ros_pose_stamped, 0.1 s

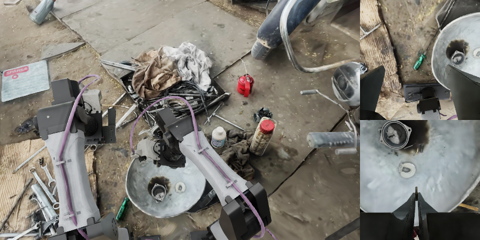R 227 -19 123, 1 36 -93, 100 -4 -1, 3. L 282 201 253, 46 -2 -89, -3 -100 1, 87. Camera -87 -28 852, 57 -4 -82, -10 -99 -2
right_pose: {position: {x: 0.2273, y: -0.0188, z: 0.1233}, orientation: {x: -0.711, y: -0.680, z: -0.127, w: 0.129}}
right_gripper: {position: 0.0035}
left_pose: {position: {x: 0.2823, y: 0.2014, z: 0.2532}, orientation: {x: 0.971, y: -0.013, z: 0.239, w: 0.006}}
left_gripper: {position: 0.0870}

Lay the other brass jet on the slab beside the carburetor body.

right_pose: {position: {x: 0.2482, y: -0.0438, z: 0.1487}, orientation: {x: -0.790, y: -0.586, z: -0.142, w: 0.111}}
right_gripper: {position: 0.0000}
left_pose: {position: {x: 0.2824, y: 0.2015, z: 0.2535}, orientation: {x: 0.971, y: -0.012, z: 0.240, w: 0.006}}
